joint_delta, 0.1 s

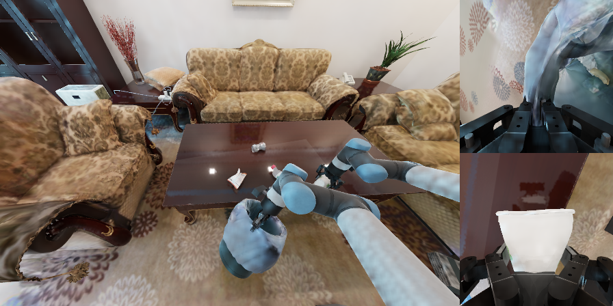R joints -190 -66 100 -119 -86 60, 598 -167 602, -6 9 -99, -94 -33 3, 63. L joints -202 -88 116 -82 -73 -67, 359 294 677, -41 48 -77, 49 -60 -63, 6. Camera 208 405 1285, 69 -4 -72, -5 -100 1

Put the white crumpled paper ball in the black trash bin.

R513476465624576458460 L500500500500500500494
